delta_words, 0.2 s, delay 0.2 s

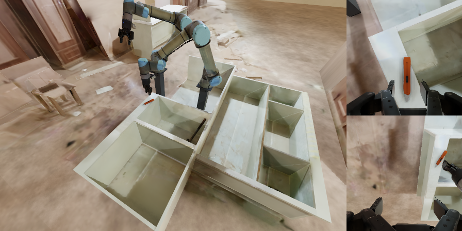R -409 474 1233, -22 87 -43, 87 -2 -49, 87. L -234 828 1016, 1 100 -1, 63 -1 -78, 48. Camera 1354, 0 75 66, 100 0 0

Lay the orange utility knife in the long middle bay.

R open 1 L down 20 near 2 tipaway 0
